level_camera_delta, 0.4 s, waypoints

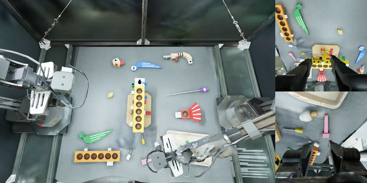R 81 744 -44, -54 83 -12, 24 1 -97, 30. L -242 514 151, 31 95 -1, 1 1 100, 32. Camera 828, 0 95 32, 100 0 0

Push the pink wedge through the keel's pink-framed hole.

R508529493501494498498 L500500500500500500501
